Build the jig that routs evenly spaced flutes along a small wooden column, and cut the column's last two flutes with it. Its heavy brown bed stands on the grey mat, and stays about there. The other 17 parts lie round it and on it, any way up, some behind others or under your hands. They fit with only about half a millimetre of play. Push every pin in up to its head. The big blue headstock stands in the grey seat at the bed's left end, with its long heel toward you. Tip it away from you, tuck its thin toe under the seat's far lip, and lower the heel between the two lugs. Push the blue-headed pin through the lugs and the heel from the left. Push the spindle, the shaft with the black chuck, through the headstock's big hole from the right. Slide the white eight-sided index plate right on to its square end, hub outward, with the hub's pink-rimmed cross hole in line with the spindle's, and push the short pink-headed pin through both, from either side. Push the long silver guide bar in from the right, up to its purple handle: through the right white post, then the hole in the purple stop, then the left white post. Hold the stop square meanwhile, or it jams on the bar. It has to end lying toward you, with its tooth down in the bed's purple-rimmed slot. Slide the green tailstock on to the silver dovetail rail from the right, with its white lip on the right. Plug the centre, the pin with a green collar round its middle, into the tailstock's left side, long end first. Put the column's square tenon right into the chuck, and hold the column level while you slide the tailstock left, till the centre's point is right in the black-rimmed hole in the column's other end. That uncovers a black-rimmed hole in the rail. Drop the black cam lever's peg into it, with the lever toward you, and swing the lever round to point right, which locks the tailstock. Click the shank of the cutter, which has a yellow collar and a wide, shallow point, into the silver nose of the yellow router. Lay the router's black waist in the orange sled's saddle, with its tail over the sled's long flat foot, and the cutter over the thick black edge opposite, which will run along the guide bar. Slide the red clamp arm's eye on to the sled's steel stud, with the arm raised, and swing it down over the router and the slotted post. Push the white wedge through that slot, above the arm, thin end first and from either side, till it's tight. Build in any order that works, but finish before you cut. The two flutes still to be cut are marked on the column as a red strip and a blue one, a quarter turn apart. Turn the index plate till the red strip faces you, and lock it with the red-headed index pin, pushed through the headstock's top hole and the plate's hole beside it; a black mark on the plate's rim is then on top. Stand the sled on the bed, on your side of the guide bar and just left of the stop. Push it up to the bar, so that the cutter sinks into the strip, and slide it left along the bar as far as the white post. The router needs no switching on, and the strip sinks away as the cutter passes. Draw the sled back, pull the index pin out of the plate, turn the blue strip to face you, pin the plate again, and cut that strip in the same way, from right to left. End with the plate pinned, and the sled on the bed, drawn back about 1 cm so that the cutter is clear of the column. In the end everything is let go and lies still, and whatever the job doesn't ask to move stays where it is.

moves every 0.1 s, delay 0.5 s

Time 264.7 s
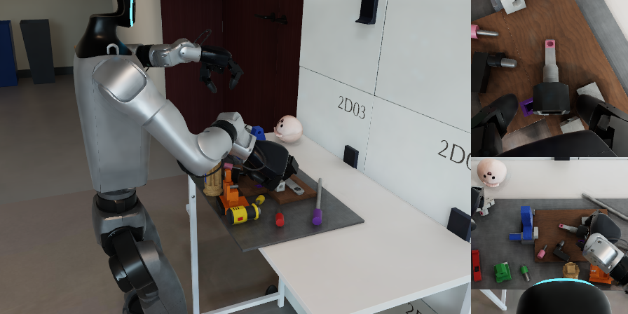C524 R521621493498584555600502499058e483583442 L490582553516599501598484512036e420560555

hold
hold
hold
R500500500500500500460
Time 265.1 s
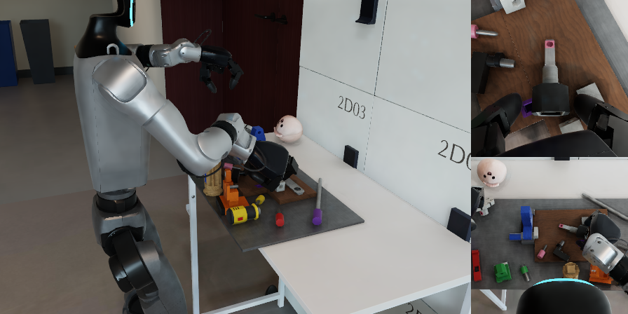C524 R521621493498583555600502500052e483583442 L490582553516599501598484512036e420560555

R500500500500500500460
R500500500500500500460
R500500500500500500469
R500500500500500500469
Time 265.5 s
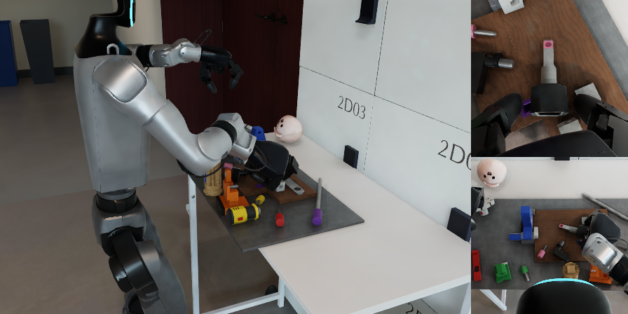C524 R522621493500584555600501499051e483583442 L490582553516599501598484512036e420560555

R500500500500500500469
hold
hold
hold
